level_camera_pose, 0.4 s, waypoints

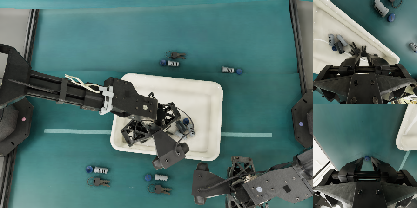R 191 780 4, 2 100 2, 13 -2 99, 27. L -25 777 160, 0 100 0, -87 0 -49, 20. Camera 797, -2 96 29, 100 2 0
R548695251502600502513498599027 L494694290500600500413500451020

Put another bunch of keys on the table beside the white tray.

R547692251502600501513498599026 L492691290499600500413499451013
